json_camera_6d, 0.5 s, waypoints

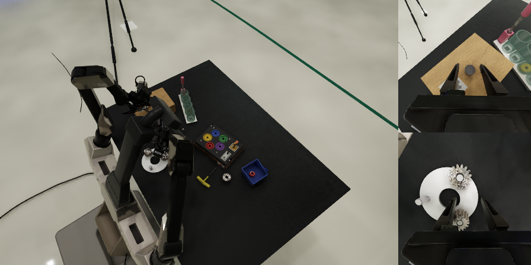R -221 98 1145, -40 41 82, 24 -82 52, 59. L -283 -200 1234, 20 -36 91, 97 19 -13, 51. Camera 1038, -1 -55 -84
{"right": {"position": [-0.221, 0.098, 1.145], "rotation": [-0.886, -0.402, -0.231, 0.236, -0.820, 0.522], "gripper": 0.059}, "left": {"position": [-0.283, -0.200, 1.234], "rotation": [0.126, -0.913, -0.387, 0.973, 0.191, -0.134], "gripper": 0.051}}

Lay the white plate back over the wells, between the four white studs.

{"right": {"position": [-0.220, 0.108, 1.158], "rotation": [-0.886, -0.403, -0.230, 0.235, -0.818, 0.525], "gripper": 0.059}, "left": {"position": [-0.282, -0.200, 1.233], "rotation": [0.126, -0.914, -0.386, 0.972, 0.191, -0.136], "gripper": 0.052}}
